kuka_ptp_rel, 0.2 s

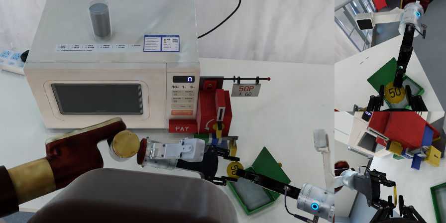R joints 1 54 -16 -98 92 37 25, 438 -162 127, 47 84 -27, 33 -45 -83, 11. L joints -61 27 84 -77 -32 -13 -32, 444 -140 133, 5 -95 -31, -91 8 -41, 41. Camera -46 -22 939, 63 5 -78, 8 -100 0

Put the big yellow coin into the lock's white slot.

R: PTP_REL {A1 0.10, A2 -0.01, A3 -0.03, A4 0.05, A5 0.01, A6 0.11, A7 0.03}
R: GRIP(0.0)
L: GRIP(34.1)
